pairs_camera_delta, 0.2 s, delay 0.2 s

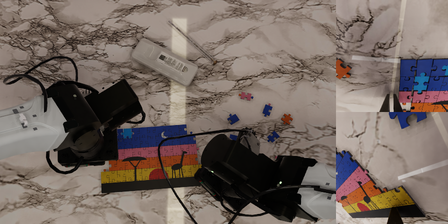R 66 122 849, -46 8 89, 68 68 29, 0. L -140 81 861, -2 32 95, 100 -7 4, 5. Camera 859, 2 -32 -95

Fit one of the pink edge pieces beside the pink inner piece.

R: position x=+9 y=+0 z=+7 rotation rx=-0.5 ry=+2.7 rz=+0.1 | L: position x=+0 y=+0 z=+0 rotation rx=+0.0 ry=-0.1 rz=+0.0 grip=+8
